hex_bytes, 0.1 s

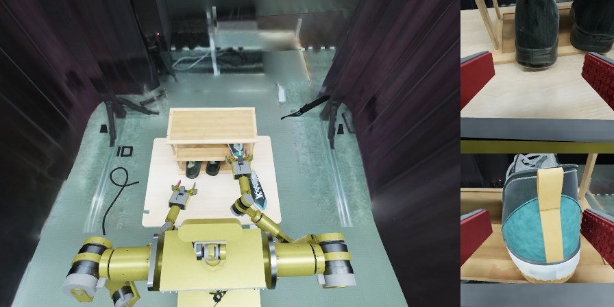R 65 1188 683, -10 33 94, 100 1 10, 81. L -224 1337 549, 14 50 86, 99 1 -16, 81. Camera 1424, 2 87 49, 100 -2 0

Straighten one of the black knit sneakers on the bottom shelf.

7EE7F476380080080000082987C8387D880881A015
